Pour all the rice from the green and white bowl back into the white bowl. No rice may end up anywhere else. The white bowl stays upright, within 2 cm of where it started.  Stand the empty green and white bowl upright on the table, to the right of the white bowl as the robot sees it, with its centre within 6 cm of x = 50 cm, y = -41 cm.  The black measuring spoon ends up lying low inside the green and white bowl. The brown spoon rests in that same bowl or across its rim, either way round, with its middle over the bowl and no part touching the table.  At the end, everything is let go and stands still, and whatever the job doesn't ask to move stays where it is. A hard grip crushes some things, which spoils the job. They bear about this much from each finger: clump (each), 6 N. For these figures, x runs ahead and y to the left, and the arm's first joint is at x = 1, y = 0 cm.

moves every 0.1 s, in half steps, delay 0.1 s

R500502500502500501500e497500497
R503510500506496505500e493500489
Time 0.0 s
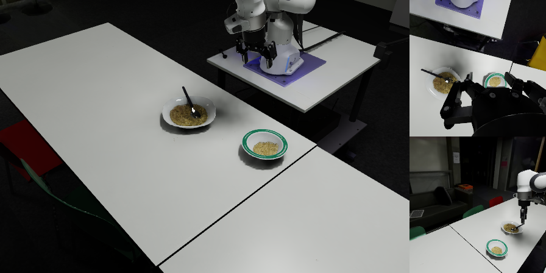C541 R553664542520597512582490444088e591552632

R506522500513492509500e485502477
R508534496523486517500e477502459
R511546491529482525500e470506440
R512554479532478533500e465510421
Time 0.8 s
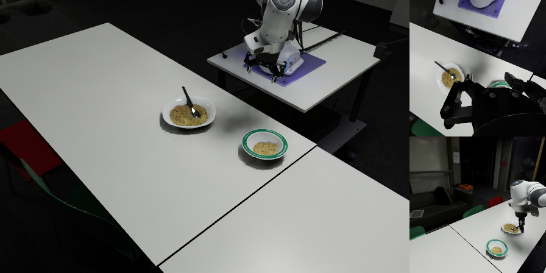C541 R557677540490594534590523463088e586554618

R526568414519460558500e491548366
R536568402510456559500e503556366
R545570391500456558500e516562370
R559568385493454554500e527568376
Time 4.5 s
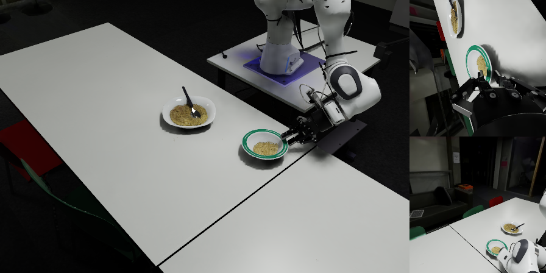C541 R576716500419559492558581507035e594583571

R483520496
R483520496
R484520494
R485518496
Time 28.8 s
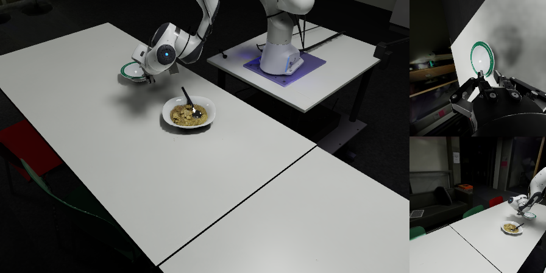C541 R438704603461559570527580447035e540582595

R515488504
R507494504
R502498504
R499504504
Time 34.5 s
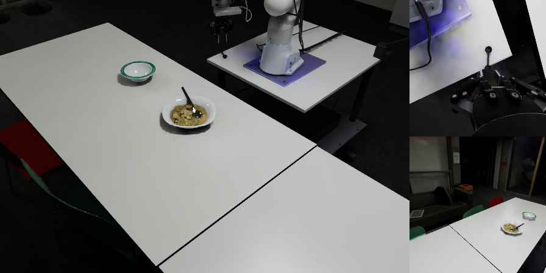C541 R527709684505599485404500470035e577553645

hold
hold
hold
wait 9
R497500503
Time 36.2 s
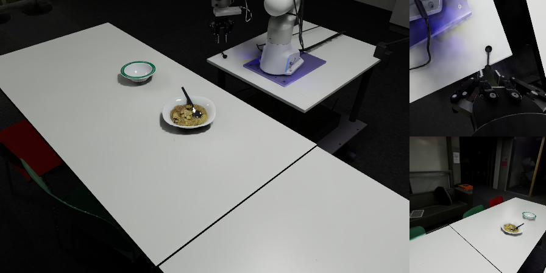C541 R526709685505599485405500470035e576553646

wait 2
R501504493500500500492
R503508487500500500492
R505516473500500500494
R507524461
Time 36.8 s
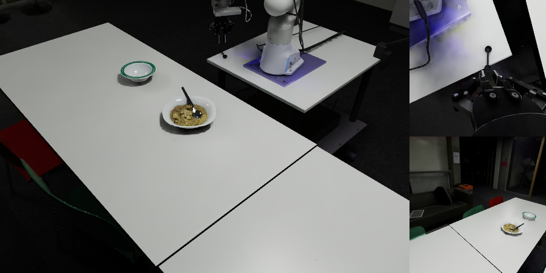C541 R526709684505599485405500470027e576553646

R509534455
R510538454
R510534461
R509532471
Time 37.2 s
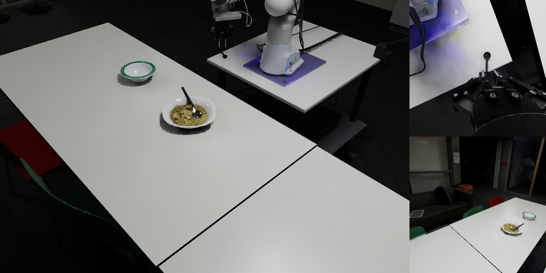C541 R527713678505599484404500471027e573554646

R508528481
R507526485
R508522488
R508522491
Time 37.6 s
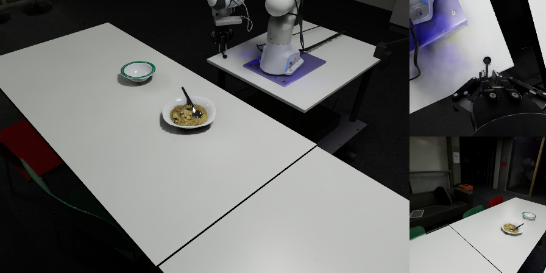C541 R527717675505599484404500471027e569555647

R506522492
R505518494
R505516497
R503512497
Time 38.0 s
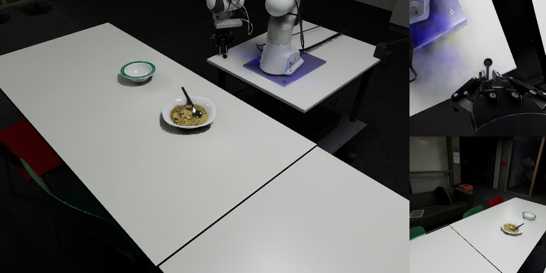C541 R528720674505599484404500471027e565556648

R501508498
R500506500
hold
hold
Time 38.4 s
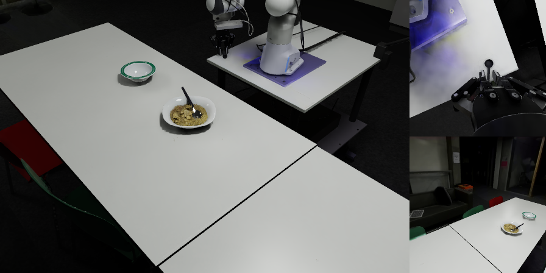C541 R528721674505599484404500470027e564557649

hold
hold
R500500500502500501473
R501498498502500501473
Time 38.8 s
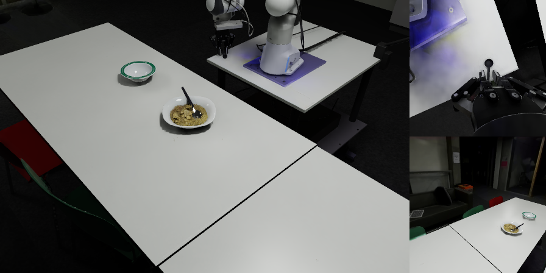C541 R528721674505599485405500470026e564557649

R503498500500500500475
R506500500500500500485
R506500500500500500494
R506500500500500500495
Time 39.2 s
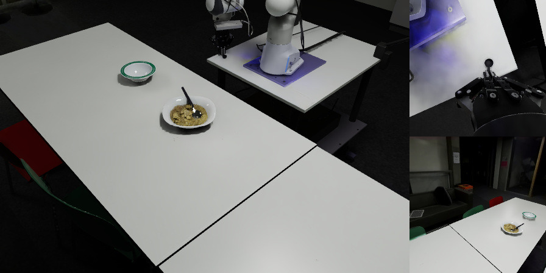C541 R527721674504599485405500470006e564557649

R506500500500500500495
R506500500
R506500500
R506500500
R506490500500500497495
R504482498
R504460498497502495495
R503438497494502492495
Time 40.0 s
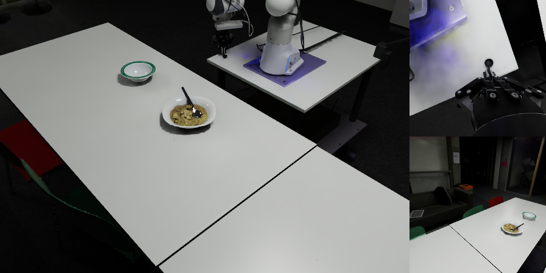C541 R528721675505599485405500469006e565556648

R498418496492502491495
R494406498492504491495
R493414499495504493495
R497428503498504493495
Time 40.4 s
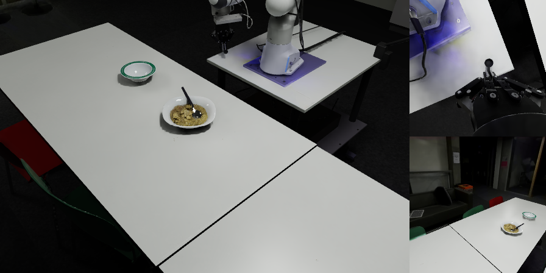C541 R528713673509598481405503469006e573554645

R502452504500504494495
R505468507500504494495
R505480507500504494495
R506486508500502494495
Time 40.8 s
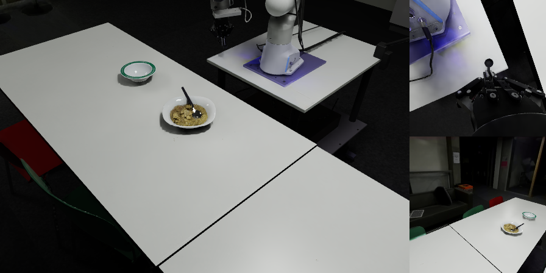C541 R527708673510598480405503469006e580553642

R505486510501502496495
R505486510
R502486510
R500488506
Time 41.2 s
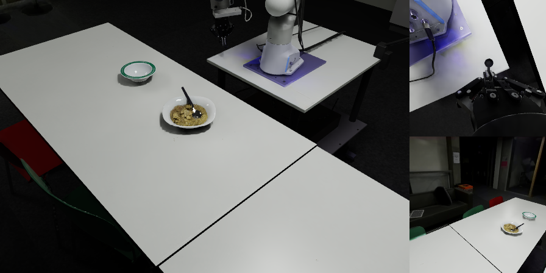C541 R528707673511597480405505470006e580552642

R497492503
hold
hold
hold
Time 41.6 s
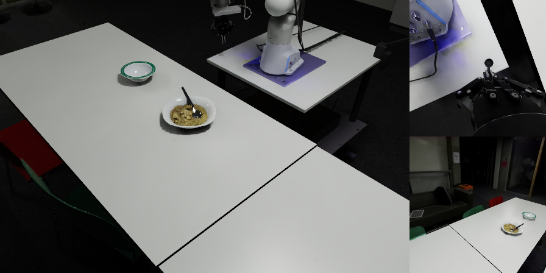C541 R528705674511597481405505470006e582552641

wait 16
R491500498500496500495
R484500494500494500495
R468500486500486500495
R452500480500478500495
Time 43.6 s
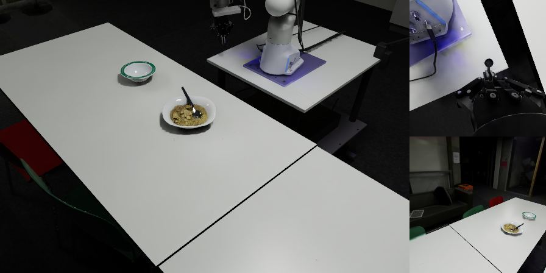C541 R527706673512597481405505469006e581552641

R432502471499468502495
R422502465499462502495
R415504462497460503495
R410504460496458502495
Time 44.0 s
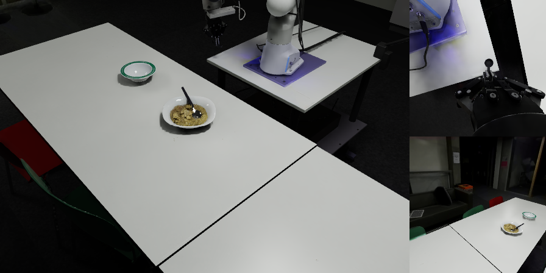C541 R518705669514598484411505455006e577553641

R410504460496458502495
R410504460494458500495
R412504462494458500495
R410504463496458499495
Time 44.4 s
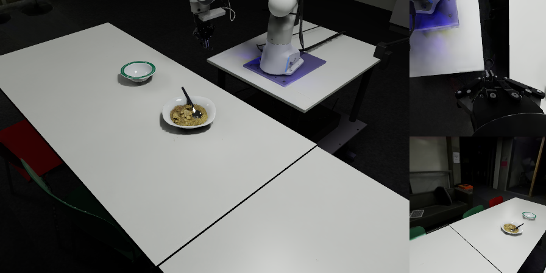C541 R505705662515598487422503437006e569554641

R412504465497458500495
R411504466497456500495
R411504466497456500495
R411504466497456500495
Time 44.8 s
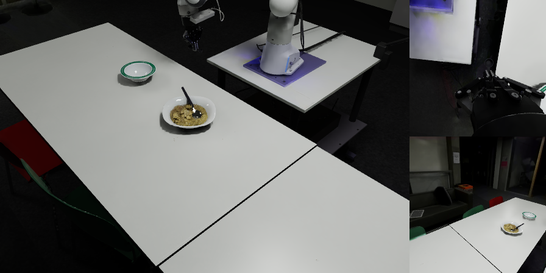C541 R492706656516598490437502423006e561557641

R411504466498458499495
R411504466498460499495
R409504465498460499495
R408506466497460500495
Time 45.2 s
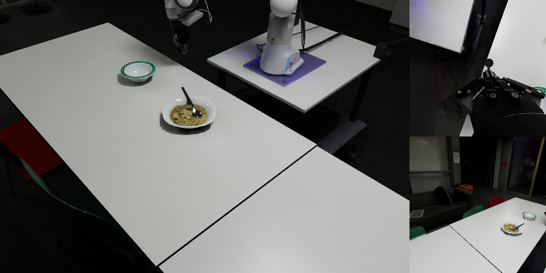C541 R480706650517598493454502411006e553560641

R408506466497460500495
R408506466498460499495
R408506466498460499495
R406506465498460499495
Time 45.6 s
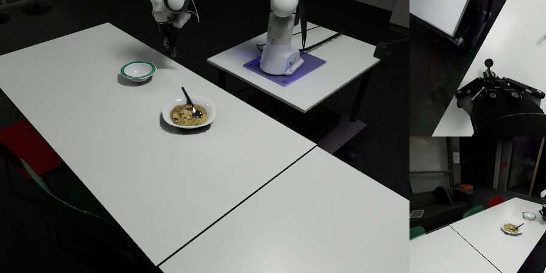C541 R467706643517599496472501404006e546564641

R406506465498460499495
R405504467498460499495
R404504465497460500495
R404504465497460500495
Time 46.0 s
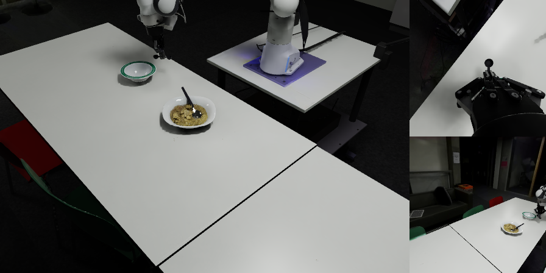C541 R454707637516599499491501400006e538569640

R404506465498460499495
R405508467498462499495
R408516469498466499495
R414524471498470499495
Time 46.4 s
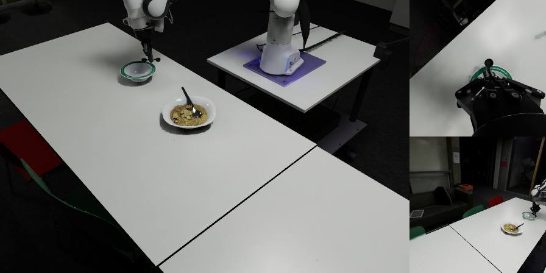C541 R442708631516599502509500400006e530576639

R427538478498478499495
R439546482498486499495
R455538491498490499495
R467536496500494500495
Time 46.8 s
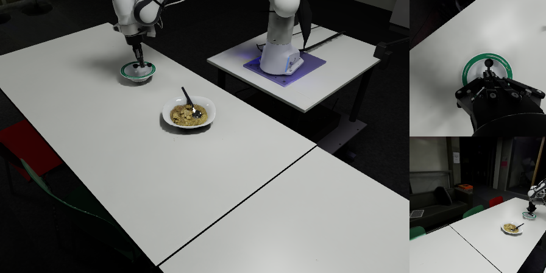C541 R433713627515599503518500402006e524584638

R474528499
R477524499
R479518500
R482516503
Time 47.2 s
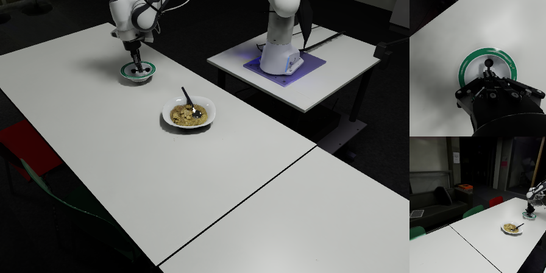C541 R431718626516599503520500402006e520589638

R483514504
R485514505
R486512504
R486512504
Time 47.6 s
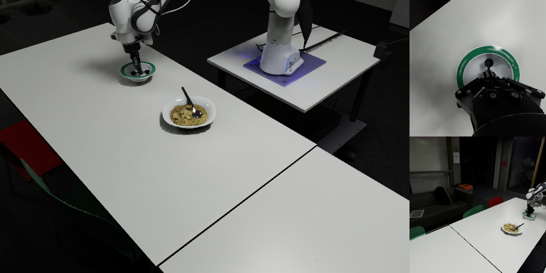C541 R430721626516599503520499402006e519591638

R486510504
R485506505
R485502505
R486502507
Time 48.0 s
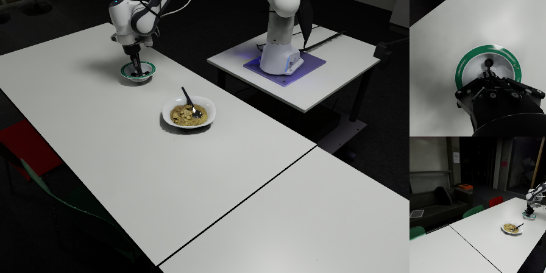C541 R430722626517599503520499402006e518592638

R486500507
R486500507
R489500507
R492500504
R496500502
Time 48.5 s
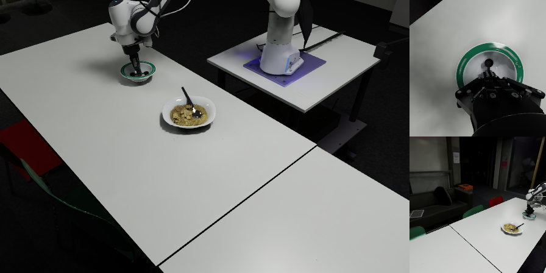C541 R429722626515599503520500402006e518592638

hold
hold
hold
hold
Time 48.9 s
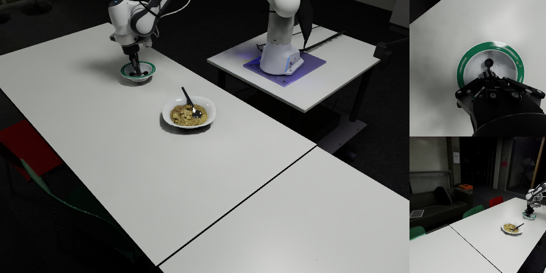C541 R428722626515599503521500402006e518592637

R500498500498500499530
R501498498498500499530
R501498498498500499528
R503500500500500497518
